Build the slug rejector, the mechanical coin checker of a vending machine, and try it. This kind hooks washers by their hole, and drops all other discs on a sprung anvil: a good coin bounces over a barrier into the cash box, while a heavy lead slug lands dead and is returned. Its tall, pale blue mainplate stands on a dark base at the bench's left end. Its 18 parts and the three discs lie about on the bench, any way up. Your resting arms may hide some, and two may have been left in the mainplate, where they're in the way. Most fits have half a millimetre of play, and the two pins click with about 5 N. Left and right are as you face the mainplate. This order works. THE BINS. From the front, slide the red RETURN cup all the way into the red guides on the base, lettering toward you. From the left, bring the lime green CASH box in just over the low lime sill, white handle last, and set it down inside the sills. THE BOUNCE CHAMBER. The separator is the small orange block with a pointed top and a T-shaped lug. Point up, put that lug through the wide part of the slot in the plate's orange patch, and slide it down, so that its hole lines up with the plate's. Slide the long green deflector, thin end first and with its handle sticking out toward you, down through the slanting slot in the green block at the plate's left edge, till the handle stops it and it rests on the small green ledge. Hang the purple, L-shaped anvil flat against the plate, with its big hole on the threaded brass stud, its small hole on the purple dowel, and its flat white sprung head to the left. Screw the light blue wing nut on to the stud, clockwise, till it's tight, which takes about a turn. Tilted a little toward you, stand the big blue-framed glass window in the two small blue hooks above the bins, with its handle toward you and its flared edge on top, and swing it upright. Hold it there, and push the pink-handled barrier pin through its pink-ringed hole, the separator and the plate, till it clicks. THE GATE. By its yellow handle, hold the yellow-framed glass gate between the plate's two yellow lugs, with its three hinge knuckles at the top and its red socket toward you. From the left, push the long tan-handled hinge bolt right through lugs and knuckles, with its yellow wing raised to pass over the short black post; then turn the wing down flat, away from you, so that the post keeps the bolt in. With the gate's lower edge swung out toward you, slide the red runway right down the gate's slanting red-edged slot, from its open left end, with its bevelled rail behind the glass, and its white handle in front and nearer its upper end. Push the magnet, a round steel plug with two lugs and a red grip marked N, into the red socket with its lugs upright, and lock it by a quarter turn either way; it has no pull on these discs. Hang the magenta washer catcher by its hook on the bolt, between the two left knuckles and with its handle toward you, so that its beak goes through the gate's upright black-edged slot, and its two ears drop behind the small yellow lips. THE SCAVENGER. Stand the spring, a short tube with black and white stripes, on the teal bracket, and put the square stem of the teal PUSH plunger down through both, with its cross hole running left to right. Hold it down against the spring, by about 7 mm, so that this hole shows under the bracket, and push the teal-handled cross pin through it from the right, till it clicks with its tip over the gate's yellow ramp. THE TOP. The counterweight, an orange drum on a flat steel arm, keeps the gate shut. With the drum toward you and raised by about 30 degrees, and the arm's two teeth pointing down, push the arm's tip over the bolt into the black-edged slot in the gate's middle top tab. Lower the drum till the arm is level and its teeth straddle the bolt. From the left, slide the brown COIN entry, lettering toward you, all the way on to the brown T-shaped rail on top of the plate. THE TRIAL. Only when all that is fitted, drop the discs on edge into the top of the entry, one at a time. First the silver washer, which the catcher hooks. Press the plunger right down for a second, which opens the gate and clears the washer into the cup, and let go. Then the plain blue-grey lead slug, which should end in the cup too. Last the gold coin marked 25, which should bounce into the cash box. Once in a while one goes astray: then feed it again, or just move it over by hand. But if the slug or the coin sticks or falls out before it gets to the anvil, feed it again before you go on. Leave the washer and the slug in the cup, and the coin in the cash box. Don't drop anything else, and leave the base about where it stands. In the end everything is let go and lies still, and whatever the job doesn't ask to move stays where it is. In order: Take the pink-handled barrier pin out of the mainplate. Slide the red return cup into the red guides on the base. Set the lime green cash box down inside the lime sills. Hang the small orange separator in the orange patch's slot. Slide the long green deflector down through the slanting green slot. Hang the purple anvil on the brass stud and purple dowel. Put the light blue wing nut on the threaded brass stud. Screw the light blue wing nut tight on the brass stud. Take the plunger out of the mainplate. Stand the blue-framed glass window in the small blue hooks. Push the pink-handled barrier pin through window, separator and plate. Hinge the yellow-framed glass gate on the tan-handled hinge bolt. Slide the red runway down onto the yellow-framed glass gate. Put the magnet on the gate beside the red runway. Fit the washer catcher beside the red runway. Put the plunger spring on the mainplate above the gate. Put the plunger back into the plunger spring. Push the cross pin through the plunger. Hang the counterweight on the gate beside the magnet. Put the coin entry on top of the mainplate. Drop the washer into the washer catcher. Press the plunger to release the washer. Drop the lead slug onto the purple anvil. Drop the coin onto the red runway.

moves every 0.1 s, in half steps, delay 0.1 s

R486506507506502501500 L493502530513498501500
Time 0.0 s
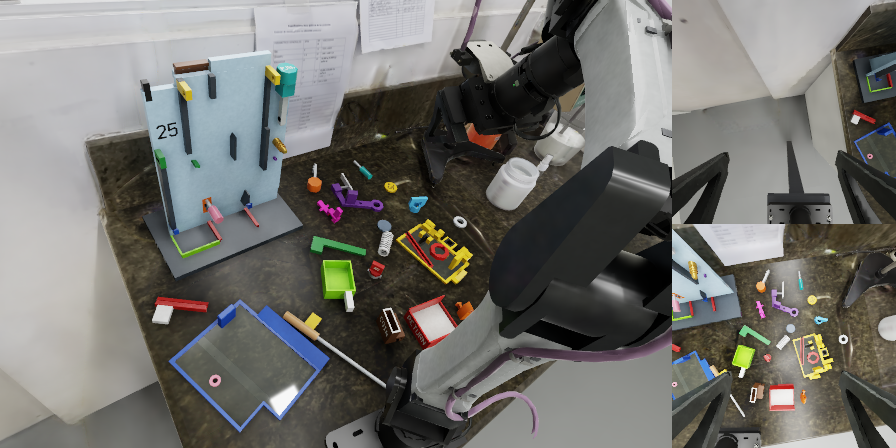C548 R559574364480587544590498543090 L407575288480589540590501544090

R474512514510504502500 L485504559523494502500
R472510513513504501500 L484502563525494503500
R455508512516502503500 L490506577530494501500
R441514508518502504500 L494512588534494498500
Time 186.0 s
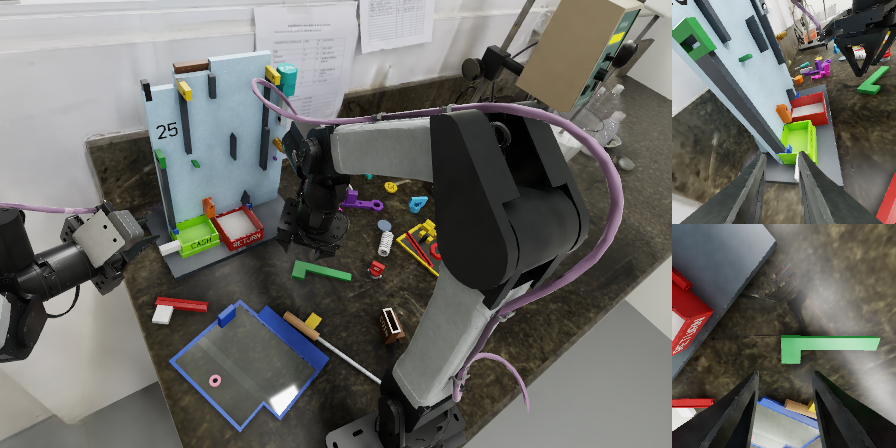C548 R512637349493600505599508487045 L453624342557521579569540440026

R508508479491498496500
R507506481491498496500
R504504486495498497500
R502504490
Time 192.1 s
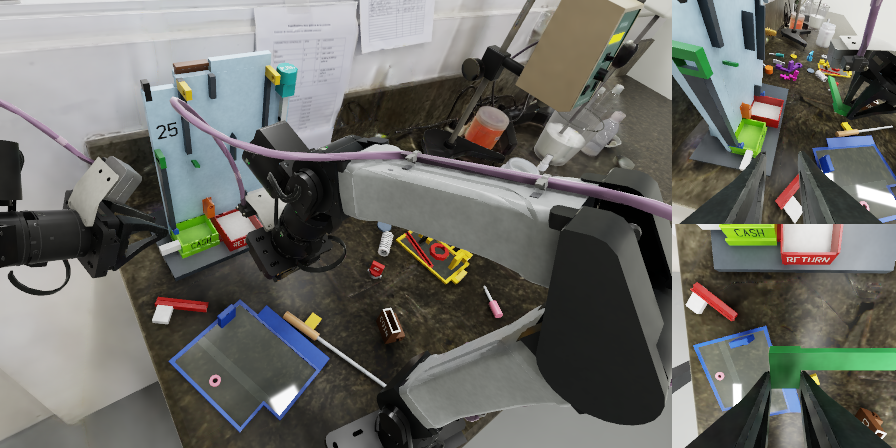C548 R501622329480596517574503568023 L461610333567547557572479433026

R482448476523448502490 L538452452447504473500
R480446477524448505490 L539450450446504470500
R479442479524448505490 L539450450446504470500
R476440480523448507490 L537450449444504469495
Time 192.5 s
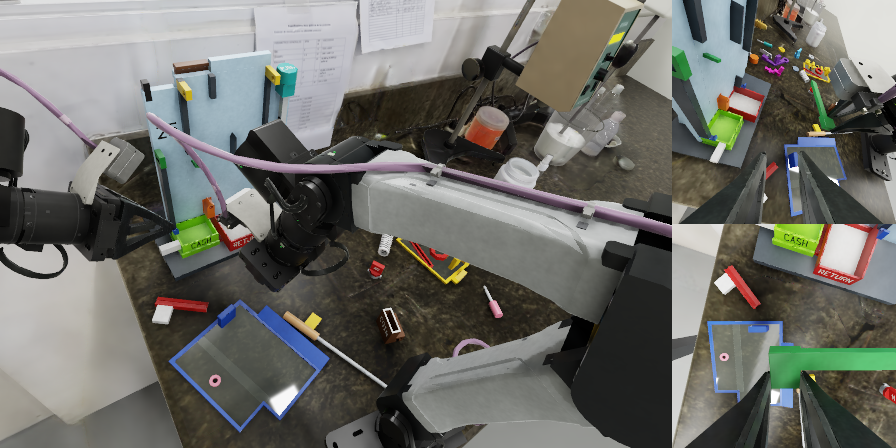C548 R498617323474595519554498584023 L465603329573551546568457440026

R474436479525448507490 L539456450444504469495
R472434480524448509490 L539462450442504468500
R472432480526448510490 L539468450439504469500
R472432480524450509490 L537468453439504469500
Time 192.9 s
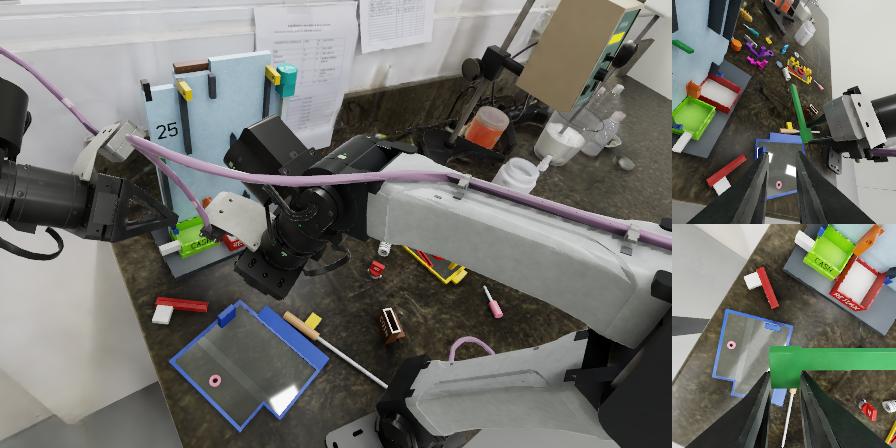C548 R494611318468593520529490595023 L470596325580551532560435454022

R471432477524450511490 L536466455441504470500
R474436481522456510490 L533470458447502471500
R478444485519462511490 L529474463455502474500
R481450489515470511490 L524478467464502479500
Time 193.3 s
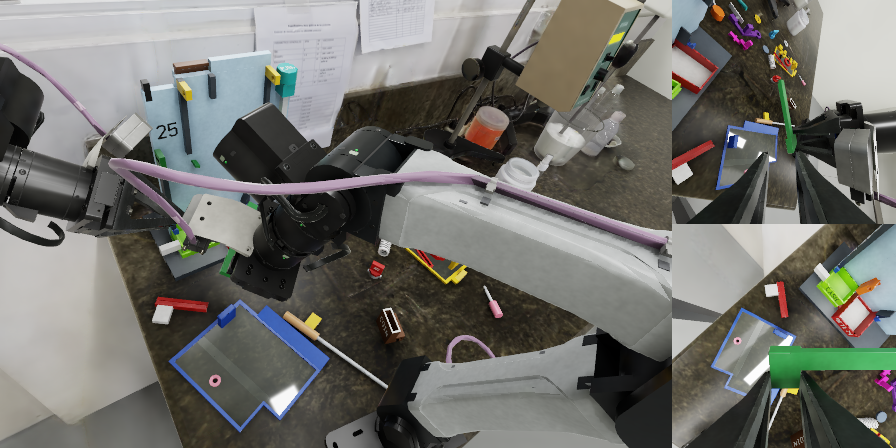C548 R492606315463591520511483598023 L473593322584549523554423466022

R484456492513476510490 L521480474471502482500
R483454494510480511490 L518480480476502485500
R481454493509482513490 L516482485480502486500
R481452493509484513490 L516482490484502488500
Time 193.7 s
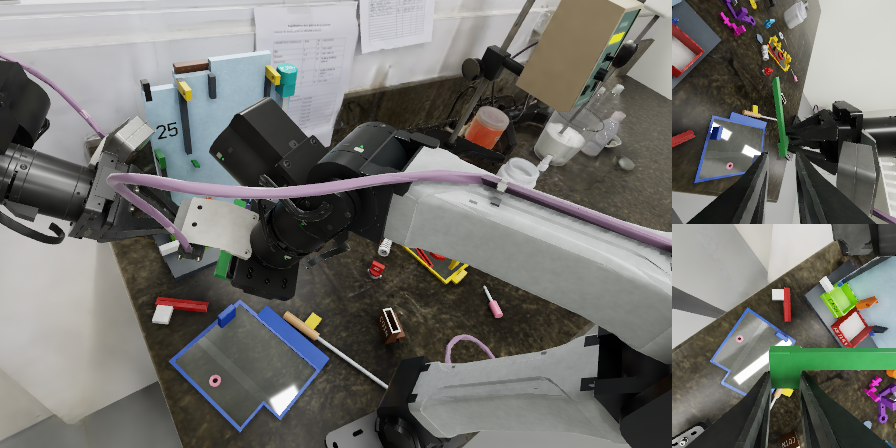C548 R491604314461590518502481598023 L474591321587547518550418474022

R481456493509486513490 L515484492485502489500
R485458495509490513490 L513486491487502490500
R487464499507494512490 L511486490489502490500
R490464502507496512490 L510488489491502491500
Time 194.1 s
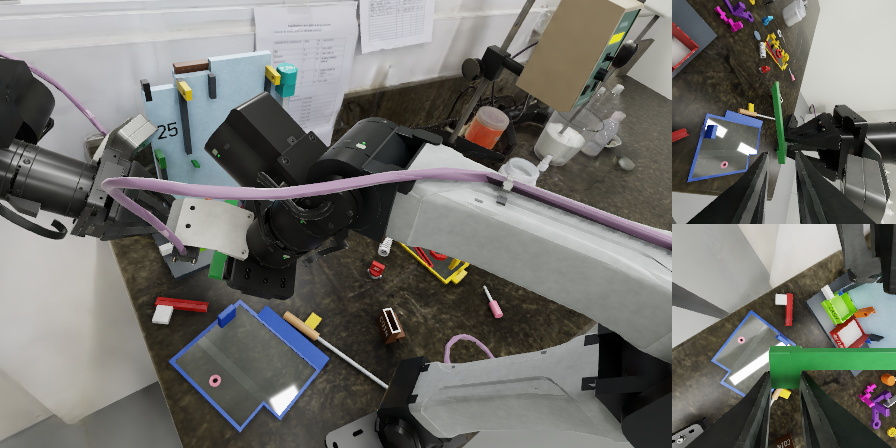C548 R490603313460590518498480598023 L475591321587546516549416476022

R489466504506496511490 L509488491493502492500
R491466505506496511490 L511488492493502492500
R489466504506496511490 L508490493494502493500
R492470503506498511490 L507494494
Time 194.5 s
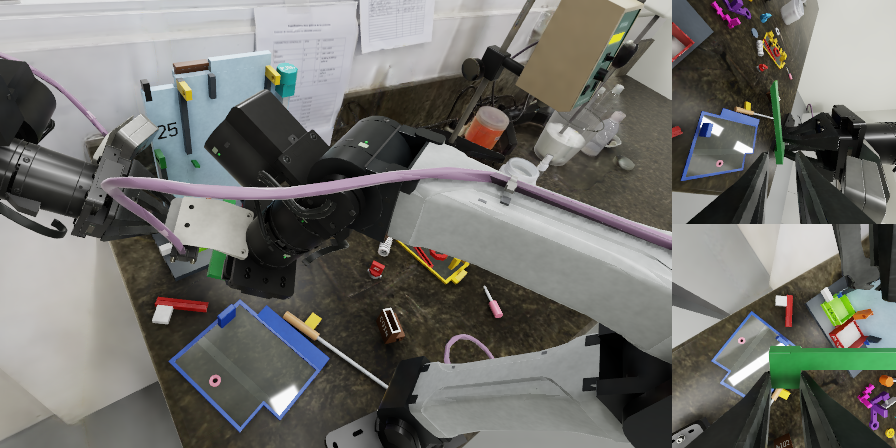C548 R489601313458589518497478598023 L475590320588544515547414478022

R495482502503498508490 L504498497
R496492503
R496498503
R495500502
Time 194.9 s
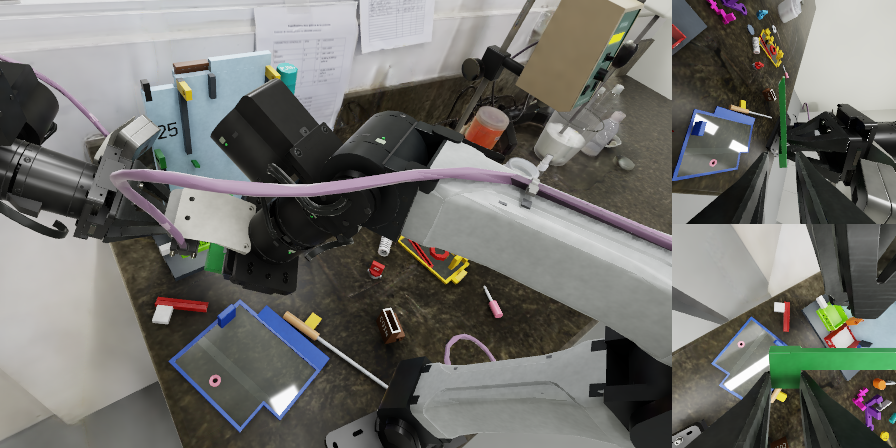C548 R489598312455587519496477597023 L476589319589543514545413479022

R496500503
R496500503
hold
hold
